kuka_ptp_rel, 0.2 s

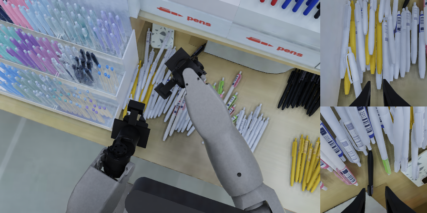R joints -21 -5 44 93 85 17 82, 549 115 66, 39 14 -91, 38 88 30, 26. L joints -35 8 -8 -130 15 47 -19, 360 192 48, 71 2 -70, 3 -100 0, 16. Camera 154 53 1193, 22 7 -97, 32 -95 0

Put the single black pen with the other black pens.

R: PTP_REL {A1 -0.92, A2 0.31, A3 0.13, A4 -4.07, A5 0.01, A6 0.45, A7 -0.70}
R: GRIP(20.0)
L: PTP_REL {A1 1.00, A2 0.08, A3 -0.43, A4 2.08, A5 0.01, A6 -1.25, A7 0.03}
L: GRIP(6.5)
